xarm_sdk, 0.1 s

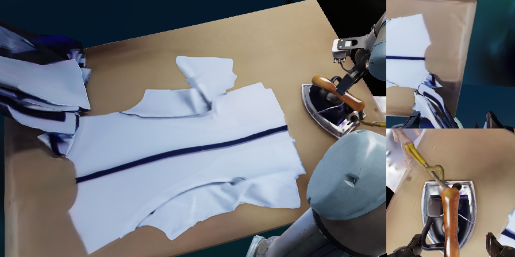R 496 -604 160, -1 1 -100, -42 91 1, 88. L 376 374 426, 49 1 -87, -4 100 -1, 88. Camera 155 -39 955, 38 -11 -92, -28 -96 0
right.set_servo_cartesian([495.9, -603.5, 159.5, 179.4, -0.3, -155.1])
right.set_gripper_position(850)
left.set_servo_cartesian([376.3, 374.5, 425.7, -179.4, 29.3, -177.5])
left.set_gripper_position(850)

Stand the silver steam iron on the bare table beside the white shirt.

finish()
